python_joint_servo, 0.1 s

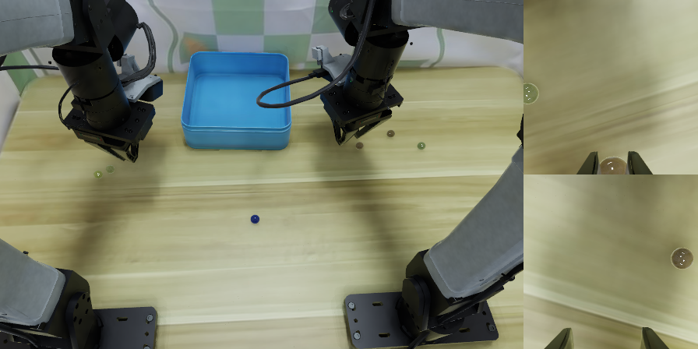R joints 13 94 65 -61 0 -8, 275 -168 80, 0 0 -100, 36 -93 0, 30. L joints -11 89 60 -62 0 8, 251 180 82, -2 1 -100, -33 -94 0, 13. Camera -87 6 548, 53 -5 -85, -6 -100 2
right.servo_j([0.221, 1.646, 1.133, -1.062, -0.003, -0.148])
right.gripper.move(0.030)
left.servo_j([-0.190, 1.559, 1.052, -1.084, -0.003, 0.138])
left.gripper.move(0.013)

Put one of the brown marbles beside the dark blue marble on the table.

right.servo_j([0.120, 1.695, 1.181, -1.065, 0.002, -0.240])
left.servo_j([-0.349, 1.483, 1.009, -1.098, -0.004, -0.011])
left.gripper.move(0.010)
